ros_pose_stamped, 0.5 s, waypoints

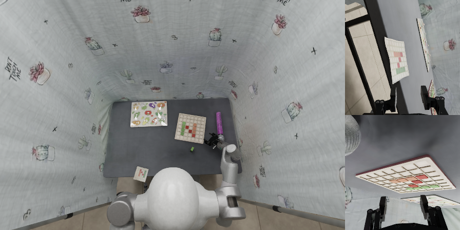R 380 -250 92, 55 38 -75, -66 74 -12, 52. L 75 202 39, 95 15 -27, 30 -19 94, 39. Camera 80 5 1294, 37 -1 -93, -4 -100 -1
right_pose: {position: {x: 0.3797, y: -0.2503, z: 0.0919}, orientation: {x: -0.353, y: 0.865, z: 0.075, w: 0.349}}
right_gripper: {position: 0.0521}
left_pose: {position: {x: 0.0747, y: 0.2020, z: 0.0389}, orientation: {x: 0.585, y: 0.541, z: 0.503, w: 0.334}}
left_gripper: {position: 0.0389}

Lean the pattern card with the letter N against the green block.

right_pose: {position: {x: 0.3798, y: -0.2503, z: 0.0919}, orientation: {x: -0.354, y: 0.865, z: 0.075, w: 0.348}}
right_gripper: {position: 0.0518}
left_pose: {position: {x: 0.0910, y: 0.2070, z: 0.0057}, orientation: {x: 0.478, y: 0.552, z: 0.524, w: 0.438}}
left_gripper: {position: 0.0382}
